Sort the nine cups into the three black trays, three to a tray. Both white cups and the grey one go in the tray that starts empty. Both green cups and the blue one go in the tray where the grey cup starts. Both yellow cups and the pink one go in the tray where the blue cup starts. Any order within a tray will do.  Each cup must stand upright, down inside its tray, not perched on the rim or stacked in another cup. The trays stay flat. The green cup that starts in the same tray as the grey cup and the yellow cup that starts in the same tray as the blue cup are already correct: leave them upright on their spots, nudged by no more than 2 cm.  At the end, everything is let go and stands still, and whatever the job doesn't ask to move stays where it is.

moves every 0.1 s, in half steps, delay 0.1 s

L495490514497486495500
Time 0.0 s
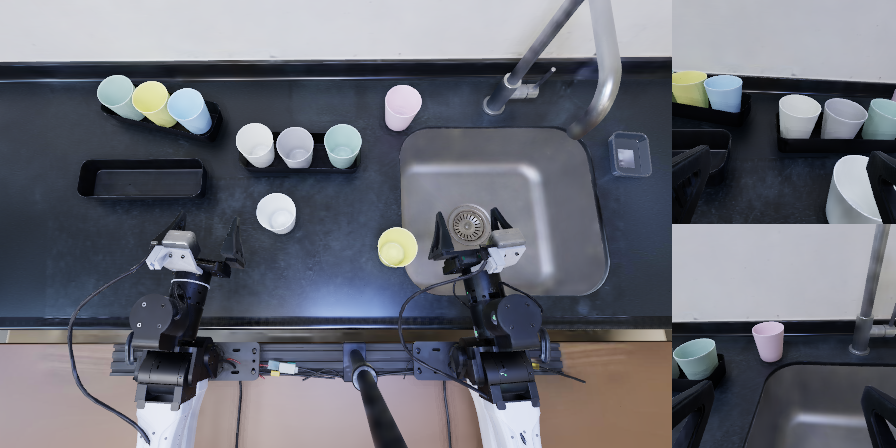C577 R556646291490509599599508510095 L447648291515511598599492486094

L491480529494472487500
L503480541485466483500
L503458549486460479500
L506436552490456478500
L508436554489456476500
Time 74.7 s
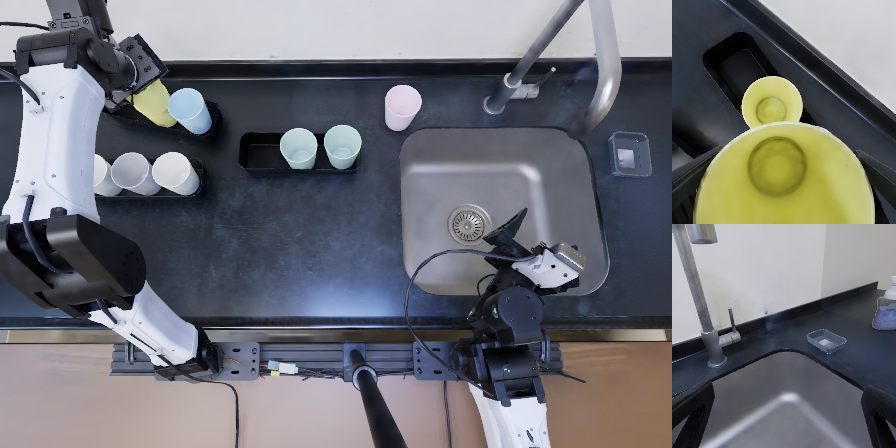C577 R589643283562508578577506437095 L409641355475584549579488560074

L402488522500464506500
L406488521502466506500
L408478527513468509500
L407470531522468513500
L404476528524468514500
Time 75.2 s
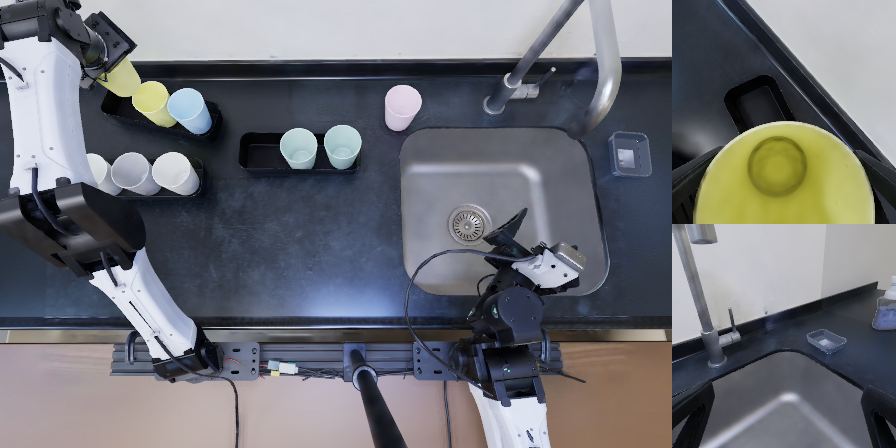C577 R589643283562508578577506437095 L395640363467582546568487572074

L402478536529470515500
L416480533526474514500
L434494526520478511500
L451502519513484509500
L460510515508486508500
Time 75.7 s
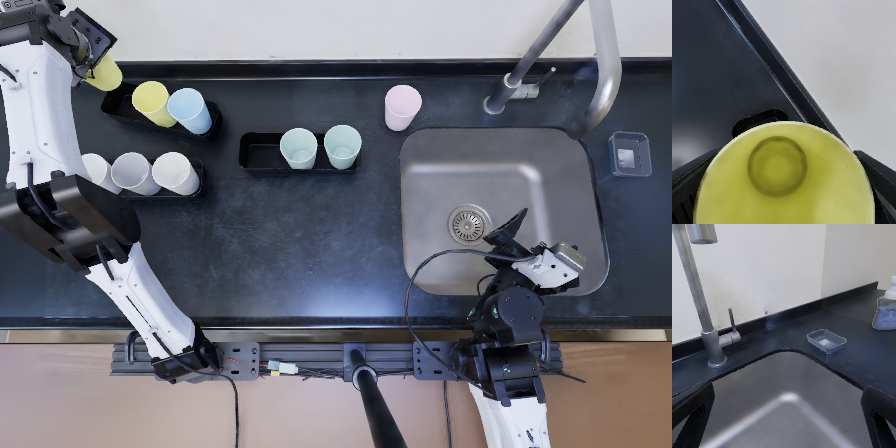C577 R589643283562508578577506437095 L385642367460577549562483577074

L461518510504486507500
L463520508503486505500
L464520503502486506500
L464514503503488505500
L464512503504488507500
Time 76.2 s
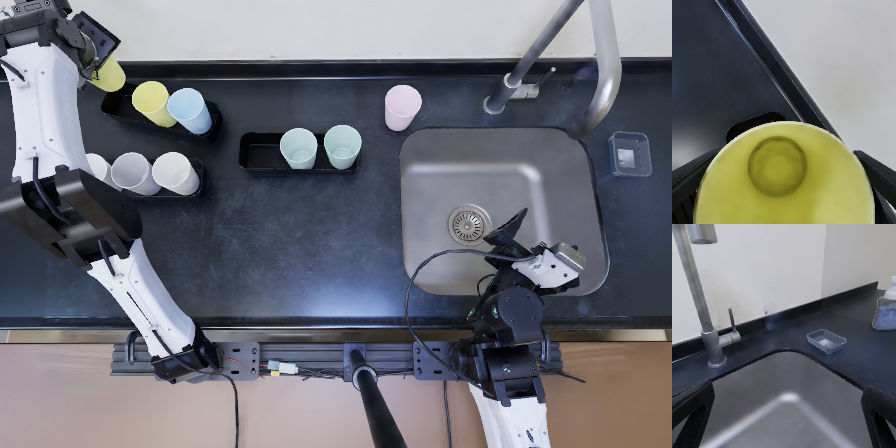C577 R589643283563508578577506437095 L384646368460578549561483577074

L464514503504488507500
L463514502502488506500
L465510499502488506500
L465506499502488508500
L467496499504488507500
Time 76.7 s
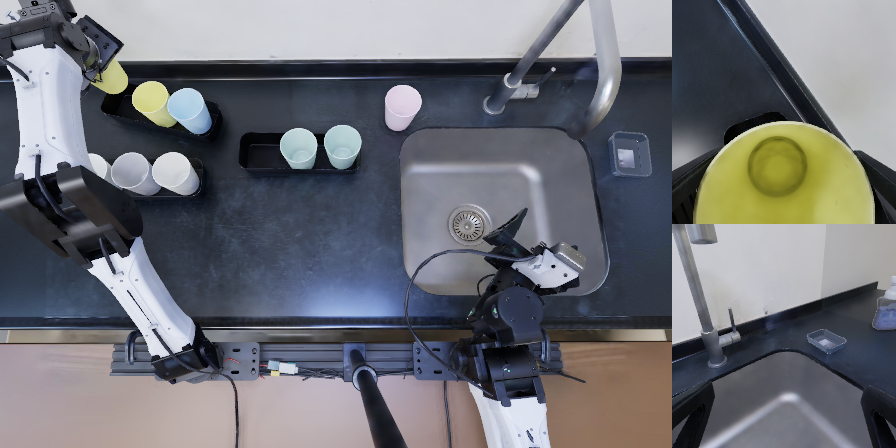C577 R589643283563508578577506437095 L384649369460578548561483578074

L467492499504488507500
L467492499504488507500
L467492499504488507500
L467492499504488507500
L467490499506488507500
L471488499506490507500
L478486502506492507500
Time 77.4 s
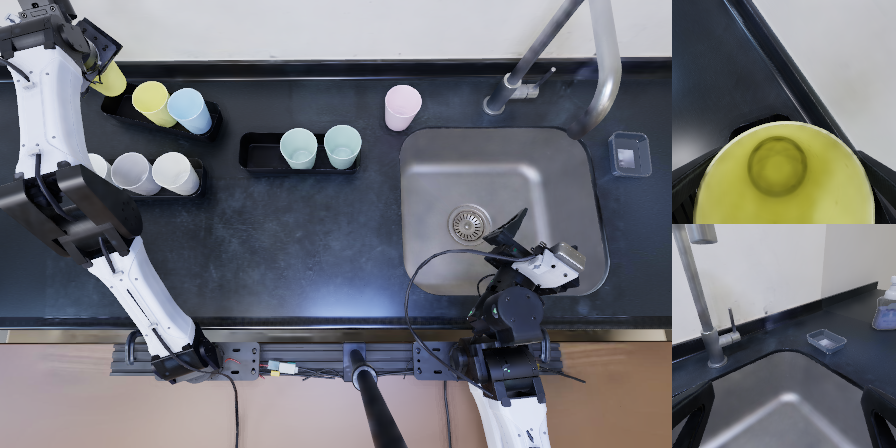C577 R589643283563508578577506437095 L382650368458578546559484579074

L486488504505494505500
L491488505505496503500
L491488505505496503500
L491488505505496503500
L491488505505496503500
L491488505505498503500
L491490505505498503500
L491490505505498503500
L493490504505498503500
L493490504505498503500
